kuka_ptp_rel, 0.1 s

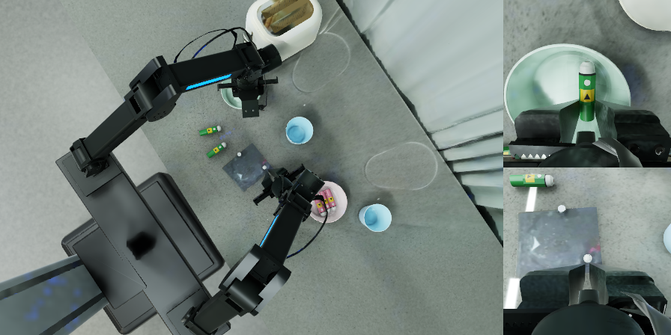R joints 16 128 75 -24 -32 110, 376 -42 42, 0 57 -82, 100 0 0, 4. L joints -6 145 113 -58 5 114, 466 194 30, -6 -7 -100, 86 -51 -1, 17. Camera 304 -56 1131, 4 5 -100, 82 -58 0

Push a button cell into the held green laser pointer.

R: GRIP(3.0)
L: GRIP(32.4)
